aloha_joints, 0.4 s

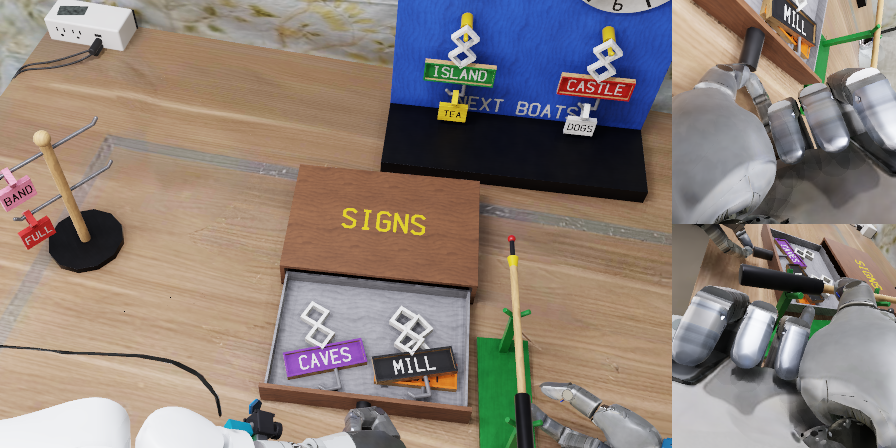R joints -66 -72 -15 -108 127 -40 -16, 425 -163 100, 40 91 9, 15 -16 98, 31, tips -44 -140 234, -41 -180 234, -15 -140 134, 6 -140 130, 26 -146 123. L joints 27 64 76 -131 115 -15 -7, 372 23 23, 76 6 -65, 7 -100 -1, 0, tips -34 167 217, -36 173 219, -16 156 126, 5 157 121, 24 162 112. Camera 36 -18 883, 59 12 -80, 20 -98 0
[0.475, 1.120, 1.319, -2.288, 2.003, -0.266, -0.129, 0.00, -0.034, 0.167, 0.217, -0.036, 0.173, 0.219, -0.016, 0.156, 0.126, 0.005, 0.157, 0.121, 0.024, 0.162, 0.112, -1.155, -1.251, -0.262, -1.888, 2.209, -0.698, -0.278, 0.33, -0.044, -0.140, 0.234, -0.041, -0.180, 0.234, -0.015, -0.140, 0.134, 0.006, -0.140, 0.130, 0.026, -0.146, 0.123]

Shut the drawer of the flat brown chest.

[0.396, 1.058, 1.283, -2.152, 1.957, -0.301, -0.037, 0.00, -0.034, 0.166, 0.218, -0.036, 0.172, 0.219, -0.016, 0.156, 0.126, 0.005, 0.157, 0.121, 0.024, 0.162, 0.112, -1.196, -1.230, -0.166, -1.845, 2.193, -0.776, -0.273, 0.36, -0.044, -0.140, 0.233, -0.041, -0.179, 0.234, -0.015, -0.140, 0.134, 0.006, -0.140, 0.130, 0.026, -0.146, 0.123]
